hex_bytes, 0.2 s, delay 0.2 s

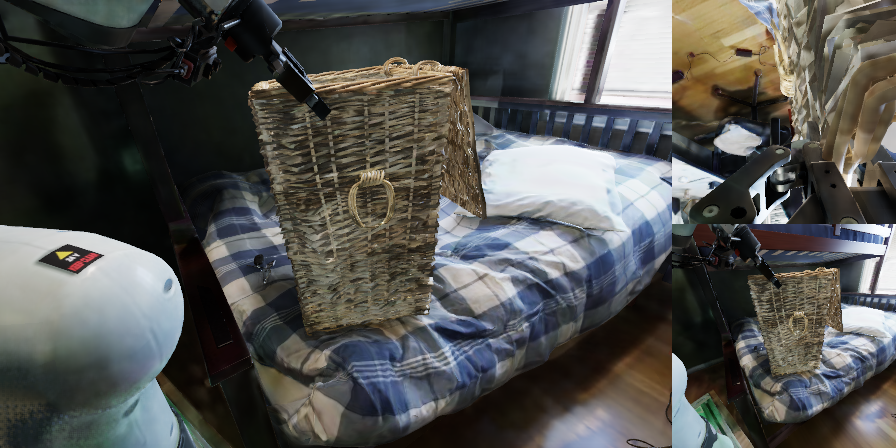R -31 74 538, 58 80 15, -12 -10 99, 21. Camera 573, -4 46 89, 100 10 0

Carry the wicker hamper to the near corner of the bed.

7F9803802800800800FF2
